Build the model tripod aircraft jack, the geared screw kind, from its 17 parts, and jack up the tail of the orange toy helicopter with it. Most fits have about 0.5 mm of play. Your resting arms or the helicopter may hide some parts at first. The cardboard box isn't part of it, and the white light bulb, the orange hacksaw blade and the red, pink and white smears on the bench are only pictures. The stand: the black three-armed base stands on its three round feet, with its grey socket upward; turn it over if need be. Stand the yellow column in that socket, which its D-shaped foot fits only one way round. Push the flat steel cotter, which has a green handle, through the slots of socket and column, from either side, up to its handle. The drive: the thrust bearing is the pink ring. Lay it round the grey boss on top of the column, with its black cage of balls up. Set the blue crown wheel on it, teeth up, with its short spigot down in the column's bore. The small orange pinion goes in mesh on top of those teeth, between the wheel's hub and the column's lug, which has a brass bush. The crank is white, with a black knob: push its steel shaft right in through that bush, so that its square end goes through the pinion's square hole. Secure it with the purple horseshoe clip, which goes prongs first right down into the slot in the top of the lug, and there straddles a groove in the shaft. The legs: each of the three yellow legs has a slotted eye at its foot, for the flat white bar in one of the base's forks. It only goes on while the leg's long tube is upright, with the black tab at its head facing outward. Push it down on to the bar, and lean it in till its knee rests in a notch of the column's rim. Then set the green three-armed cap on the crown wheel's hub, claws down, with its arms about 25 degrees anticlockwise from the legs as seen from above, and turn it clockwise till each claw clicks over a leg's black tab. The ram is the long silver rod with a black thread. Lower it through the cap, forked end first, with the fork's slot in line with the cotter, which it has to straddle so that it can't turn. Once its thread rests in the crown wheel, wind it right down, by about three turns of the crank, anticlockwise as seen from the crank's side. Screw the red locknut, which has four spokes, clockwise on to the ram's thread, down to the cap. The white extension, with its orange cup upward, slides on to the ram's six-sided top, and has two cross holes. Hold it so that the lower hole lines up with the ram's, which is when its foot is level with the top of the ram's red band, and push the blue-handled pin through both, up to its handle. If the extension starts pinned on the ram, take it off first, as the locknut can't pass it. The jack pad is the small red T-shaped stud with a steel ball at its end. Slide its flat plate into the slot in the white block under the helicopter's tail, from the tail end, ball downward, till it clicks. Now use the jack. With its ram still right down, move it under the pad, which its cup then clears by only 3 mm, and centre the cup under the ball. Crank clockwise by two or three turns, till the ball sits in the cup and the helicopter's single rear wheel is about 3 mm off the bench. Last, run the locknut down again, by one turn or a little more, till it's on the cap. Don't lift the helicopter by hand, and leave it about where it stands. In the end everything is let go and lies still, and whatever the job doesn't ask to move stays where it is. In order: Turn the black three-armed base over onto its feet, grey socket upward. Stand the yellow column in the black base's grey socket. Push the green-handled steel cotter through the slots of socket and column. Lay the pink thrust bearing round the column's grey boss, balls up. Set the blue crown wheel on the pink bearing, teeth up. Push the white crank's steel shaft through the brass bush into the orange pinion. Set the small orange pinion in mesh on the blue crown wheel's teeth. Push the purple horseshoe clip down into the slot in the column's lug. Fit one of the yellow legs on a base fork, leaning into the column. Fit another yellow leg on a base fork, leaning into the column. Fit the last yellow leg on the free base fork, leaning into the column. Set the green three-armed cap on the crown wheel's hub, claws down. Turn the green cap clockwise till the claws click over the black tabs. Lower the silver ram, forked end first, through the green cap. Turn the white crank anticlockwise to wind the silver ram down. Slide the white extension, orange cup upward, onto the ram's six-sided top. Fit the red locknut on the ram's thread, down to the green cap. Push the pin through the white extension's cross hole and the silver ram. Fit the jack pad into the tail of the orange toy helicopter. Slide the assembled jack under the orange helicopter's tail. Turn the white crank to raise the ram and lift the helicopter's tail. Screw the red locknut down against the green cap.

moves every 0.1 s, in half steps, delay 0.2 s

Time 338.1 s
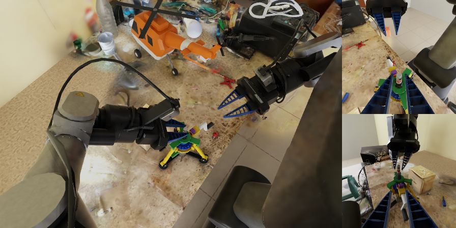C561 R536634324412526459458500591026e647571348 L510638312584551517522496403022e467566249

L434472483509508519500
L410470473518518535500
L395472462524526548505
L395478460526530557505
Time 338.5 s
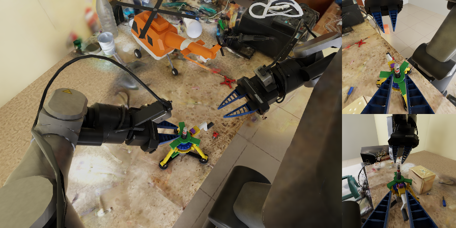C561 R536634324412526459458500591026e647571348 L504636310582554516520499402022e466563247

L393484458528534558500
L396488456525540555500
L398502454521544554500
L398508457518546554500
